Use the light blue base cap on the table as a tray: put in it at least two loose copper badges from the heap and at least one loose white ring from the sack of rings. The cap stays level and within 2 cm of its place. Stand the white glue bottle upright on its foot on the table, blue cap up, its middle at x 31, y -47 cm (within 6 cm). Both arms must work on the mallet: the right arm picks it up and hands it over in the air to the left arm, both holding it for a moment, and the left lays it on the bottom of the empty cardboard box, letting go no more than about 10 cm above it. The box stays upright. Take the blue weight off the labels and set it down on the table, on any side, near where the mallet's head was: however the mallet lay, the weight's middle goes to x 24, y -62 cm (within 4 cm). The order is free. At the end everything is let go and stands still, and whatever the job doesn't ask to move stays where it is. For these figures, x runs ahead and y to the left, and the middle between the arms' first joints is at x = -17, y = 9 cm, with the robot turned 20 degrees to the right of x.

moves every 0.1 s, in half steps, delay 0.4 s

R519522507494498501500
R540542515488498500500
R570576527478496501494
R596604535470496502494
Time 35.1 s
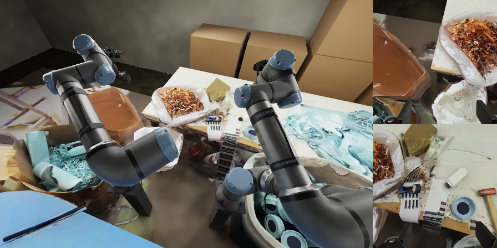C548 R588642421505588547599500489087 L411639447508588547599500483088

R617626543464494501490
R630638547460494501490
R638646550460492501490
R642650549458492504492
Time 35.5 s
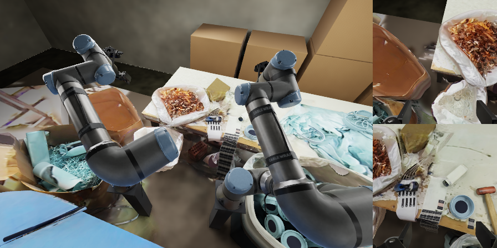C548 R592646423505590543600500490087 L411639447508588547599500483088

R644652549458492504491
R644652549458492504492
R644654551456494502490
R644654551456494502492
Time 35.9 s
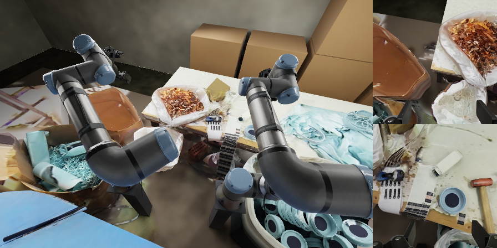C548 R607662428504596527600498493078 L411639447508588547599500483088

R646654549456494502491
R644654549456492502492
R644654549456492502489
R644654549456492502490
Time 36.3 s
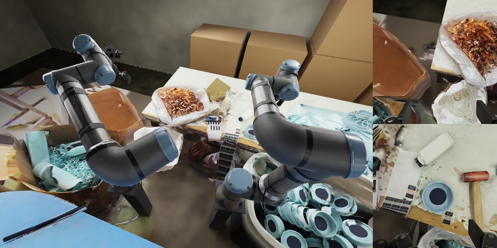C548 R624680435502599510600499496070 L411639447508588547599500483088

R631652541460494503492
R616648533464494503494
R583640513474496502500
R554630497484496500500
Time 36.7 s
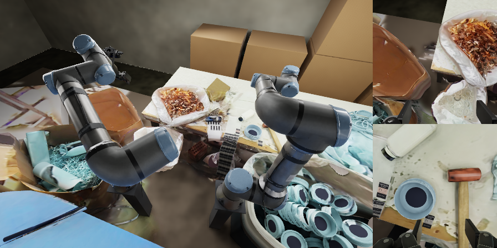C548 R641699441501600491600499499062 L411639447508588547599500483088

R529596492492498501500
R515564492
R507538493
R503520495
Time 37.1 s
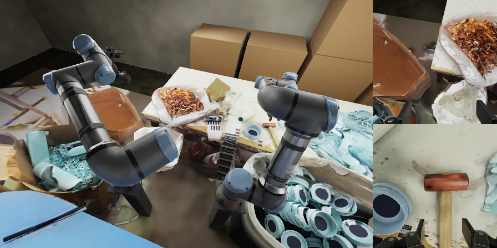C548 R655716445501597477600500502055 L411639447508588547599500483088

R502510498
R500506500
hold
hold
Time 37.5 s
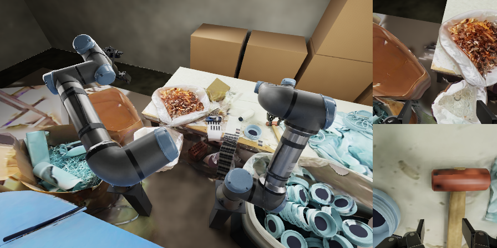C548 R658725444501597474600500503055 L411639447508588547599500483088

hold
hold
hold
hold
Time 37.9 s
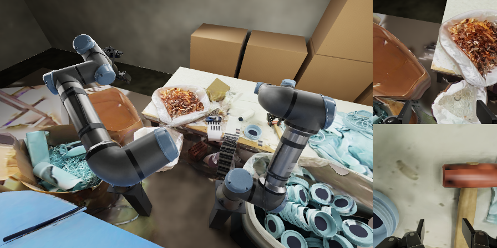C548 R658726444500597474600500503055 L411639447508588547599500483088

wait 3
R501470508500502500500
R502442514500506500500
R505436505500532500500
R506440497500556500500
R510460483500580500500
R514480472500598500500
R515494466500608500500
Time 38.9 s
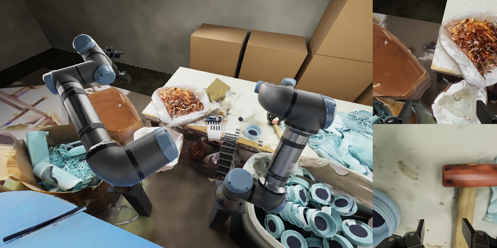C548 R658724445500597474600500501055 L411639447508588547599500483088

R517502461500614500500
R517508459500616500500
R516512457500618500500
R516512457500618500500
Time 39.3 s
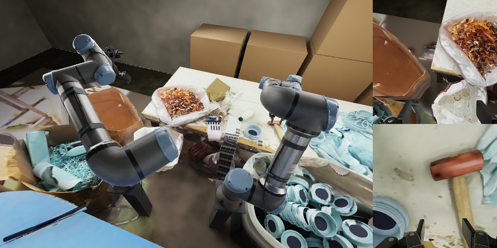C548 R659718443493597475596500472055 L411639447508588547599500483088

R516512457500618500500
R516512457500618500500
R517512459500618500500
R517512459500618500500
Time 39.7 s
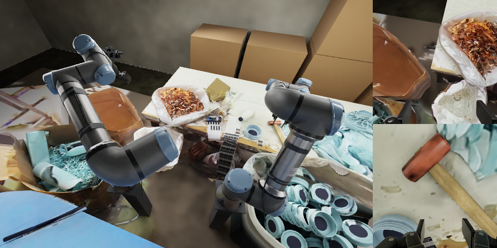C548 R661719439482597481572500431055 L411639447508588547599500483088

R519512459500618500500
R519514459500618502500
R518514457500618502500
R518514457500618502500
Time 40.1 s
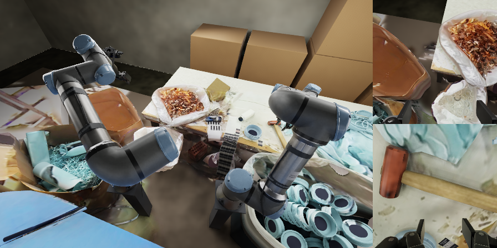C548 R663720434476597492531500405055 L411639447508588547599500483088

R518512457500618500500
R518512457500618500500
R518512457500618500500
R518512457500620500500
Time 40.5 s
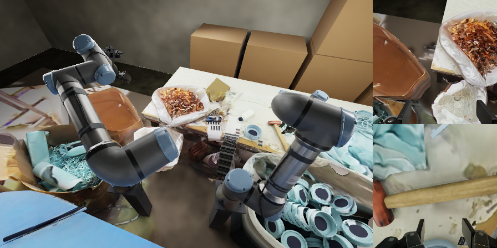C548 R665722429475597505481500402055 L411639447508588547599500483088

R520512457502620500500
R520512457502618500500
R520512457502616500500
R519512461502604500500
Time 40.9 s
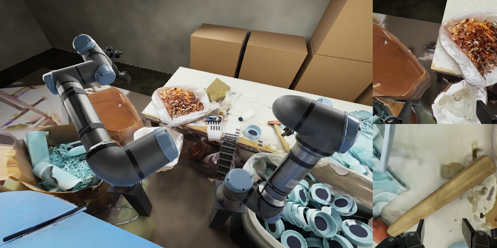C548 R667724424480597516437500422055 L411639447508588547599500483088

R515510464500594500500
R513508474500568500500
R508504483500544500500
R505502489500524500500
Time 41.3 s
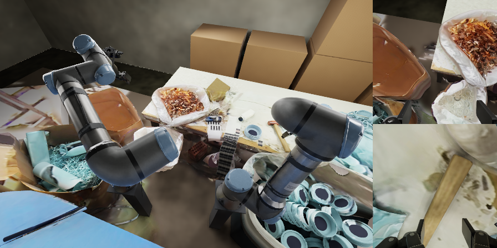C548 R669725420490597524408500462055 L411639447508588547599500483088

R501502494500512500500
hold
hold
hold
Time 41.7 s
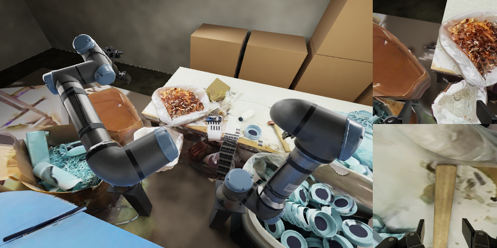C548 R671726416498597525400500492055 L411639447508588547599500483088

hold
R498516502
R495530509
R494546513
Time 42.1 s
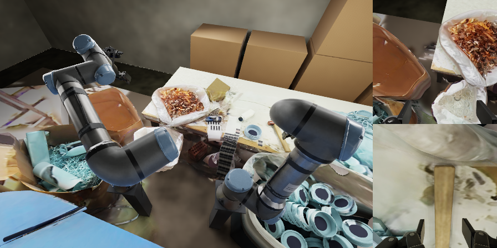C548 R671726416499597525400500496055 L411639447508588547599500483088

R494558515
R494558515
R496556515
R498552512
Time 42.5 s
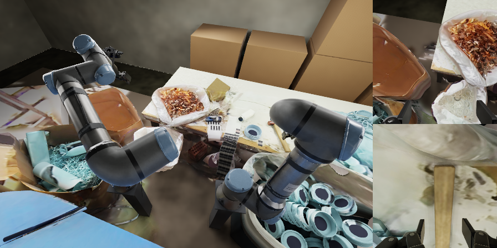C548 R671727416499597526400500496055 L411639447508588547599500483088

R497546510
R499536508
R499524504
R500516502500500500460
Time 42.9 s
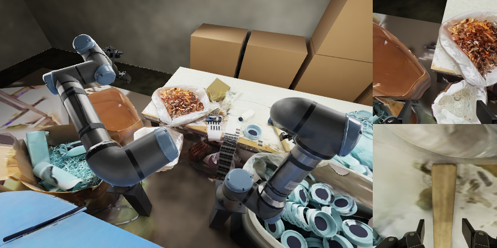C548 R670734418499597526400500496055 L411639447508588547599500483088

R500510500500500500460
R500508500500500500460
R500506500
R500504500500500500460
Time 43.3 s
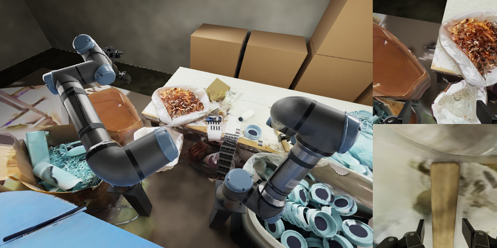C548 R670738419499597526400500496055 L411639447508588547599500483088

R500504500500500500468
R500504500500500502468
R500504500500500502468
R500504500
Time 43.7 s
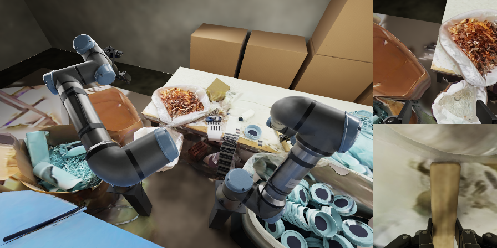C548 R670738419499597526400500496031 L411639447508588547599500483088

R500504500
R500504498
R500504498
R498472498
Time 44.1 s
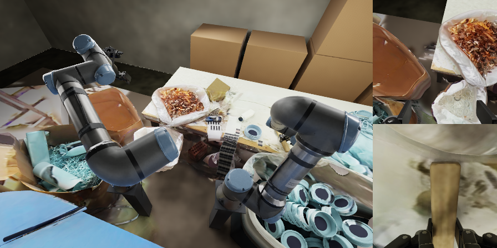C548 R670738419499596526400500497032 L411639447508588547599500483088

R498442498
R473400508498492498490
R452366517498484498490
R402372534497468496490
R359388546497454496490
R326410556497444494490
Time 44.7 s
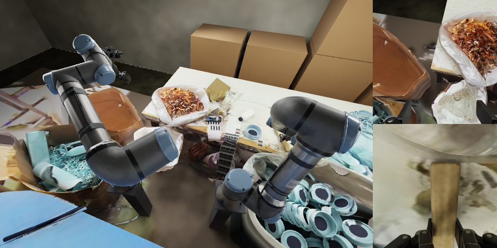C548 R670736419499597526400500497032 L411639447508588547599500483088

R302428559495438495490
R293438563495434495490 L529514506500512500500
R287444564495432495490 L556526512500526500500
R287446564495432495490 L602548522498548500494
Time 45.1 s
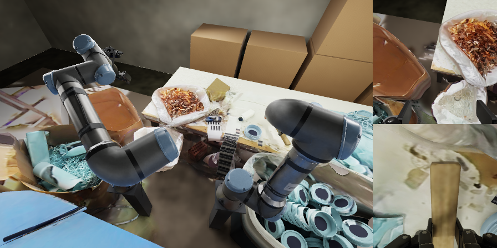C548 R660721423497597525401501486032 L411639447508588547599500483088

R285448564495430493490 L637566530498564502494
R285448564495432493490 L668580535498578502489
R285448564495430493490 L685590539498584502489
R285448564495432495490 L697594540498590502490
